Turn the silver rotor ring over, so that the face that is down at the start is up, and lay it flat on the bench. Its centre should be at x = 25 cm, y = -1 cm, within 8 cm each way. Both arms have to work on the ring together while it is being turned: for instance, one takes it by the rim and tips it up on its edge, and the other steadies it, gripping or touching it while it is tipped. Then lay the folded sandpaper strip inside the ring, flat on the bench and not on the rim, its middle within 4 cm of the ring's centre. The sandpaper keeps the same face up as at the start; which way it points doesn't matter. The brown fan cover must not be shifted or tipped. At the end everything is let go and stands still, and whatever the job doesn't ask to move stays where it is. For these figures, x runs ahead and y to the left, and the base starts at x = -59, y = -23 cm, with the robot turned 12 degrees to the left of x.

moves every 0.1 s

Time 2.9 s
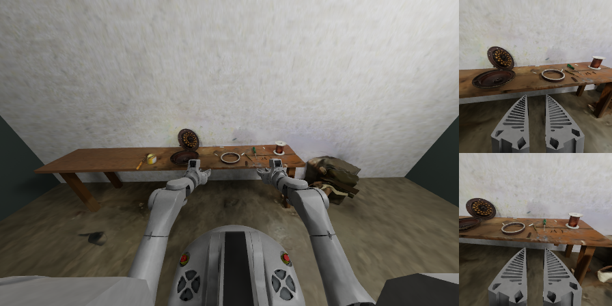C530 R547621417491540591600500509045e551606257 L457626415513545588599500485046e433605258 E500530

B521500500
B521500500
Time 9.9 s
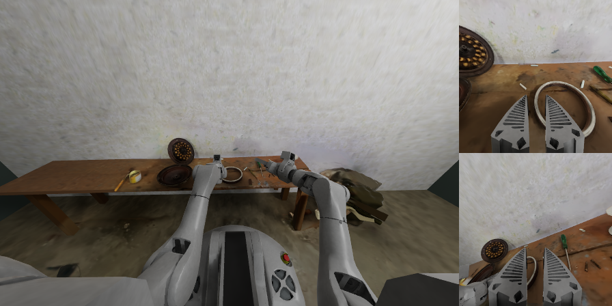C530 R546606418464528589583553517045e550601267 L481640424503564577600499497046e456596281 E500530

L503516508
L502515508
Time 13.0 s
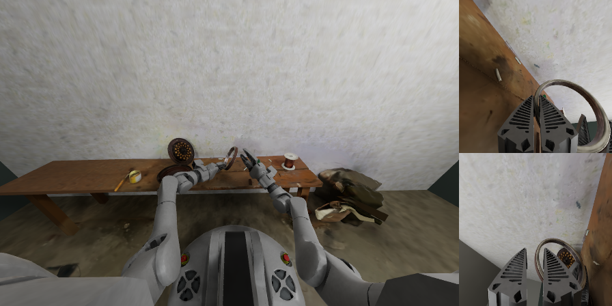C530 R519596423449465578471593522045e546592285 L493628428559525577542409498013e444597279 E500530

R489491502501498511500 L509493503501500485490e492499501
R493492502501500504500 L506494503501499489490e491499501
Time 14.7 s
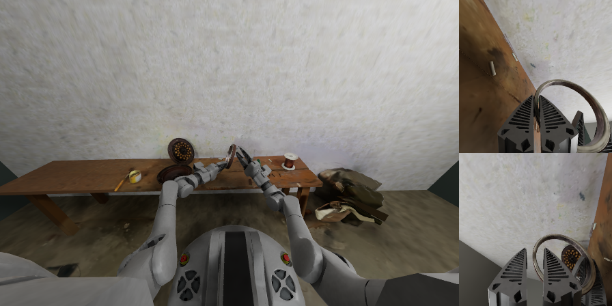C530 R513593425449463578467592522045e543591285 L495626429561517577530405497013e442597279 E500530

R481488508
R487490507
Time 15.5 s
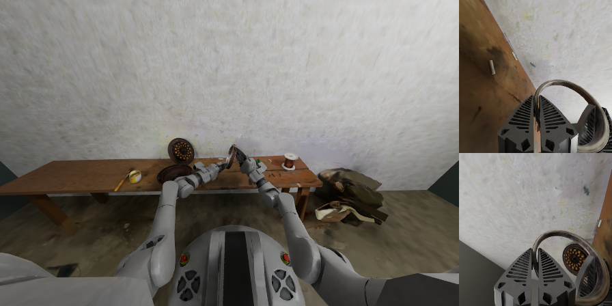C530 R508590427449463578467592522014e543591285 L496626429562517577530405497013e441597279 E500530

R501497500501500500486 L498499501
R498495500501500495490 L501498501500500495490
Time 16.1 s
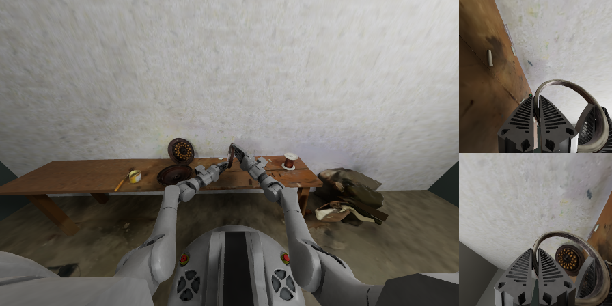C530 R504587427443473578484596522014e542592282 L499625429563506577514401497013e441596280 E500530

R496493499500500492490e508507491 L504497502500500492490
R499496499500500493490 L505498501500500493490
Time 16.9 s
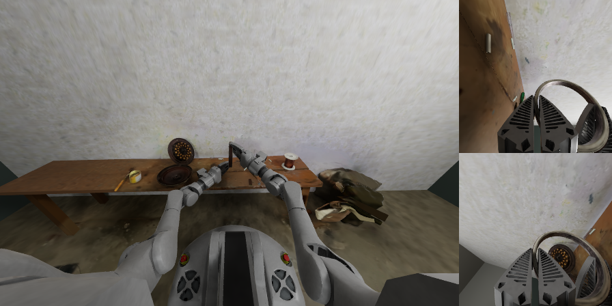C530 R502585427440482578499598522014e545595279 L502623429563495577497400496013e440595283 E500530

R501497499 Le494498501
L497502500
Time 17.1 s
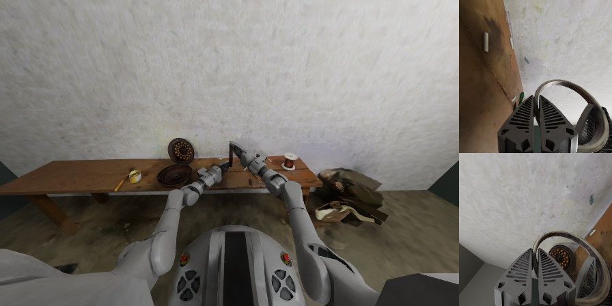C530 R502585427440482578499598522014e545595279 L503623429563495577497400496013e439594283 E500530

L497502500
hold
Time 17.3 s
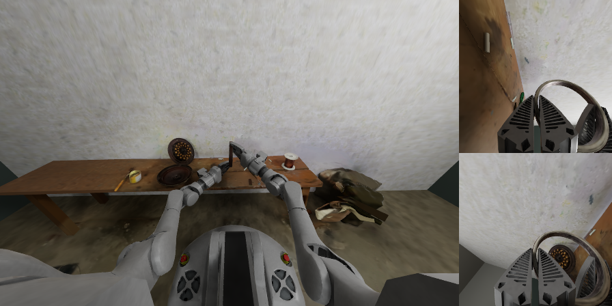C530 R502585427440482578499598522014e545595278 L503623429563495577497400496013e439595283 E500530

hold
hold
L499501500500500500539
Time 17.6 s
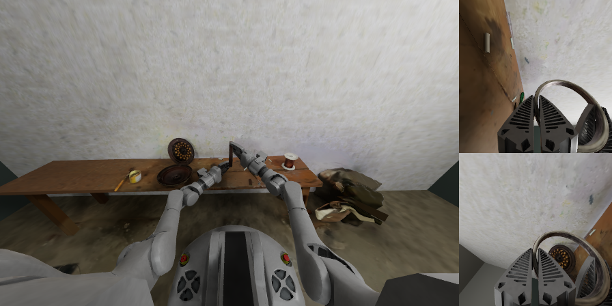C530 R502585427440482578499598522014e545595278 L503623429563495577497400496013e439595283 E500530

L499501500500500500539
R500498499 L499501500499500501528
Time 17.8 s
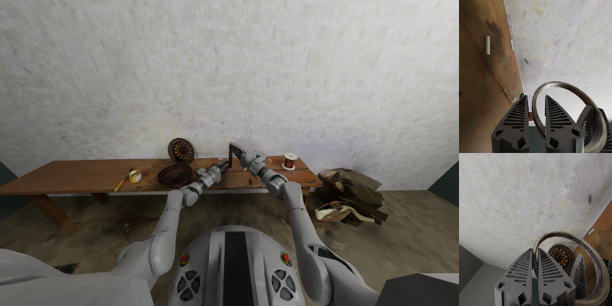C530 R502586427440482578499598521013e545595278 L501623429563495578497400496047e439594283 E500530

R500496499 L502501499499501501505
R501496499 L503501498
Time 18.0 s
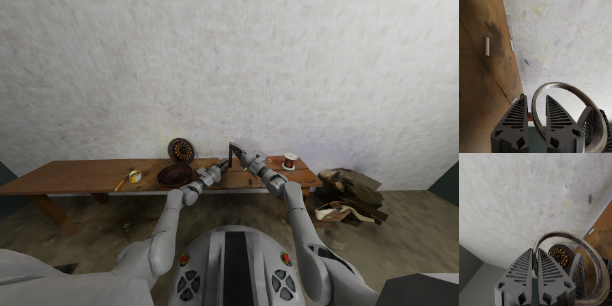C530 R502585427440482578499598522013e545595278 L501623430563496578498400496049e439594283 E500530

R501497500 L503502498
hold
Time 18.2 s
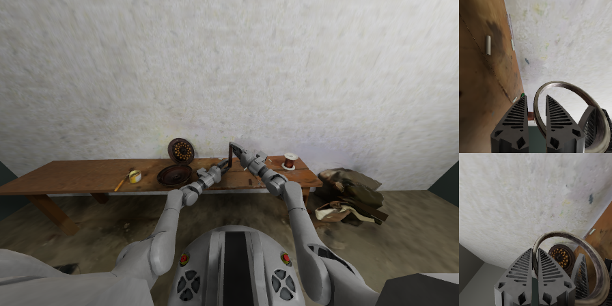C530 R502585427440482578499598522013e545595278 L502623429563496578498400497049e439594283 E500530

L496499497
L490499495
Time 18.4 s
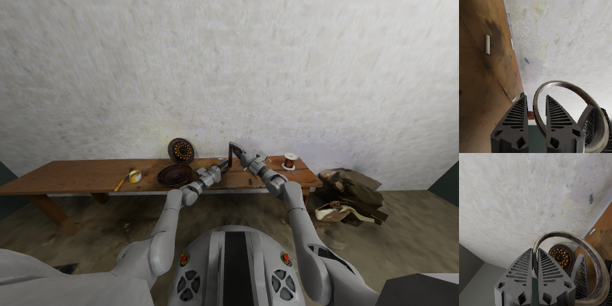C530 R502585427440482578499598522013e545595278 L501622429564496577497400496049e438595282 E500530

R500500500500500495490 L479500491
R500500500500500490490 L473502488
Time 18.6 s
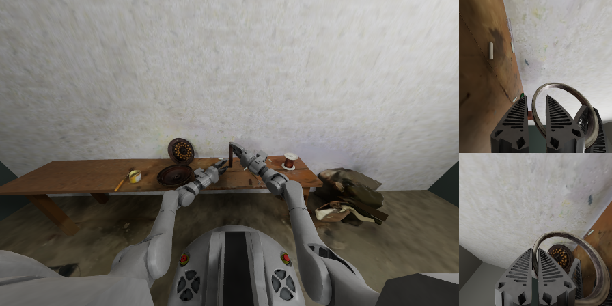C530 R502585427439483578501598521013e545595278 L498622427564495577497400496049e437595281 E500530

R494503500501500484490 L475501488501500504500
R487508500501500481490e509503499 L479500490502500509500
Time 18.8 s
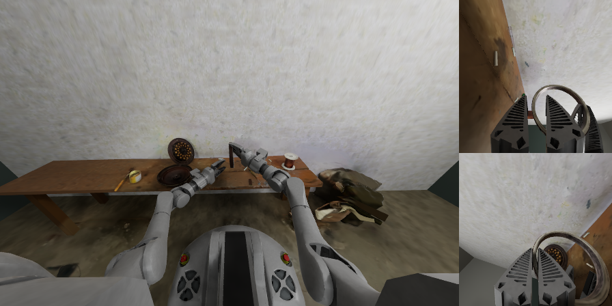C530 R500586427437492578514597522013e547596278 L492622425564497577501400495049e435596278 E500530

R485512501501500479490e509502500 L479499490504500516500
R489516505501501478490 L478500489505500521500
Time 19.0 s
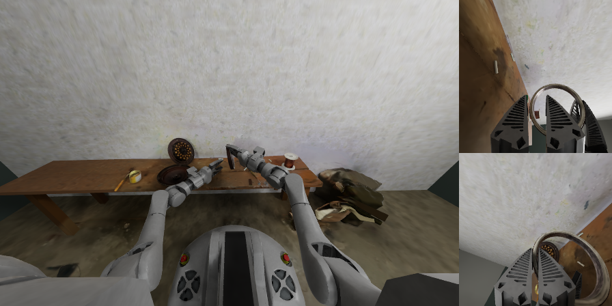C530 R497590427437501577529593522013e548596278 L488621423564502577513401492049e433597275 E500530

R488517506501501477490 L479501487506500523500
R486516505501500477490 L479501486506500523500
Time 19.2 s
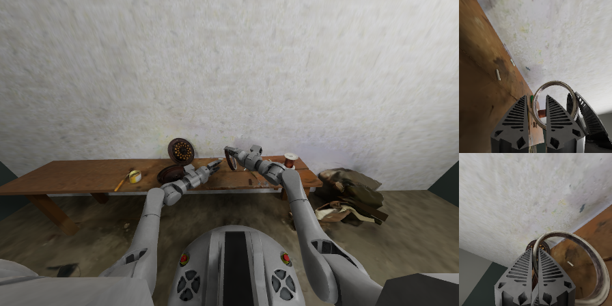C530 R494594428438512577543587522013e549596279 L484621421563509577529405487049e431598271 E500530

R486518504501500477490 L478501486506500524500
R487520505501500477490 L477501486506500524500
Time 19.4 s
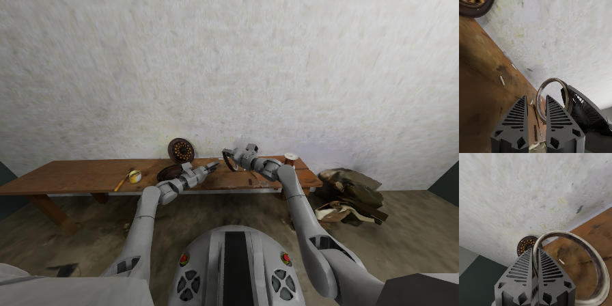C530 R490599428440522577557579522013e549595280 L480621418562516577544412483049e428599267 E500530

R488522506501500478490 L477500486506500524500
R489523506501501478490 L477500486506499524500
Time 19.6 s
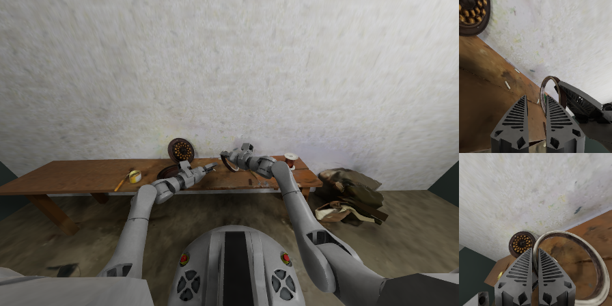C530 R487604429444530577569569523013e548594282 L475621415558523578558421479049e425598263 E500530

R490526506501501477490 L477499486506499523500
R491529506501500477490 L477500486506500523500
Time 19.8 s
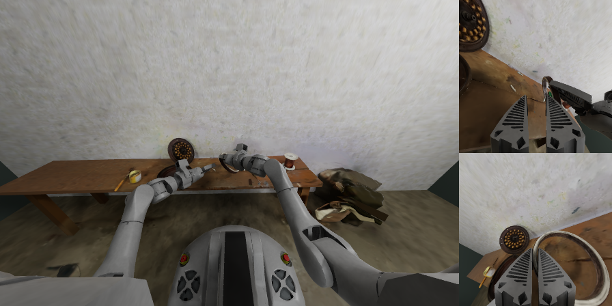C530 R484610429450539577579557523013e547593284 L471621412554529579570433476049e421598260 E500530

R493529507501500477490 L477500486506500524500
R495530507501501477490 L477498486507500524500
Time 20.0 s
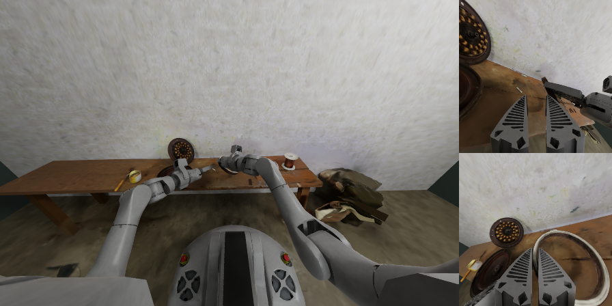C530 R482617430456547577587543523013e546592286 L467621410549534580580447473049e417597256 E500530

R495531507501501477490 L478498486507500523500
R495531507501501477490 L478498486506500523500
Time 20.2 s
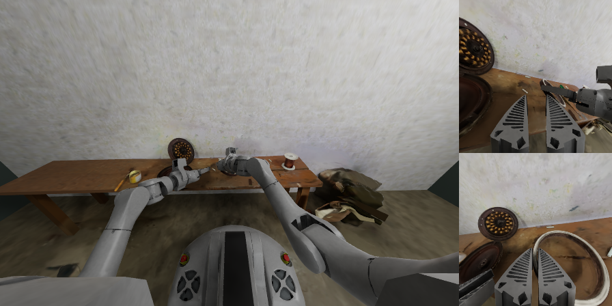C530 R481622430462551577592532523013e544590287 L463621408545537581586458471049e414596254 E500530

R498531507501501477490 L478498486506500523500
R499531506502500477490 L478497486507500524500
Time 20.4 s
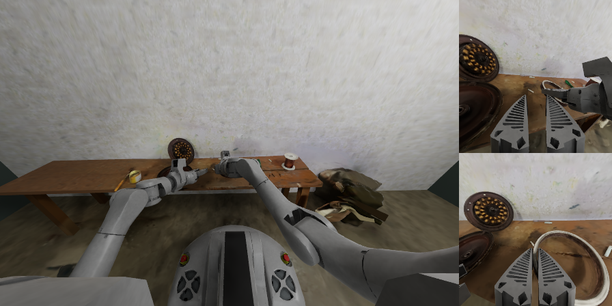C530 R479632430473558577596513524013e541587290 L457620405537541583593478470049e410593250 E500530

R501524506502501485490 L481498486506500522500
R503517507502501492490 L483497487505501519500
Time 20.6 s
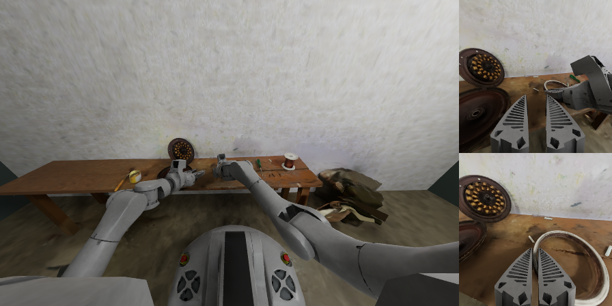C530 R479638430478560577597505524013e538586291 L453620402531543585595493469049e406591247 E500530

R504511506502501496490 L489498493503500511500
R503508505 L496498498502500504500e500500496
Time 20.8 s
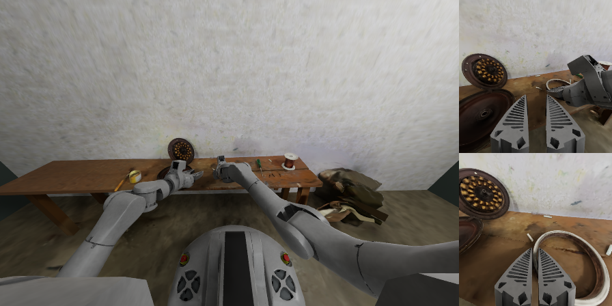C530 R479640431479561577597503524013e538585291 L452620401529544585595499469049e404590246 E500530

R502504504 L499498500
R502504502 L500497500
